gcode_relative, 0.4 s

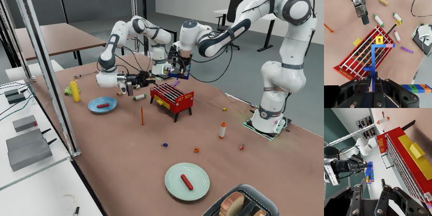R 415 -51 245, -83 56 -1, -21 -33 -92, 43. L 292 73 274, -18 -30 -94, -74 -59 32, 8. Camera 1126 908 806, -53 -65 -55, -78 63 0

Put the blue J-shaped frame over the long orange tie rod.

T1 G91 G1 X0.0 Y0.0 Z0.0 A0.0 B0.0 C0.0 S42.2
T2 G91 G1 X14.3 Y3.2 Z-15.0 A-0.4 B0.1 C1.1 S0.0
